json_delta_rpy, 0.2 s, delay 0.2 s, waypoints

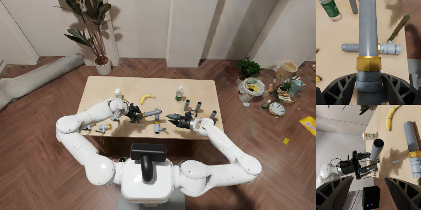R 401 -100 225, 35 88 -31, -5 -31 -95, 53. L 465 106 131, 18 -60 -78, -98 -18 -9, 40. Camera -153 -35 1273, 54 1 -84, 6 -100 2

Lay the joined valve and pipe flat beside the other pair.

{"right": {"position": {"x": 2.0, "y": -34.9, "z": 0.0}, "rotation": {"roll": -5.8, "pitch": -9.8, "yaw": 2.7}, "grip": 0.66}, "left": {"position": {"x": -9.4, "y": -10.6, "z": -15.0}, "rotation": {"roll": 1.8, "pitch": 4.0, "yaw": 16.6}, "grip": 0.28}}
